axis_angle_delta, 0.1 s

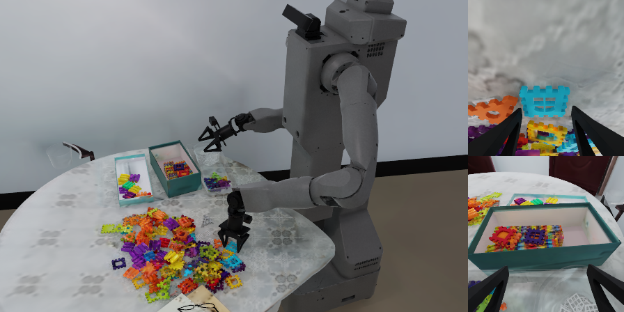R 449 -246 141, 93 -2 -37, -2 -100 0, 89. L 507 292 14, 18 16 -97, -62 78 1, 57. Camera 942 1492 1309, -29 -77 -56, -94 35 0

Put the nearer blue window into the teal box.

left position: -0.1 0.0 -0.3; rotation: 0.25 -0.76 0.60 0.1; gripper: 3.7
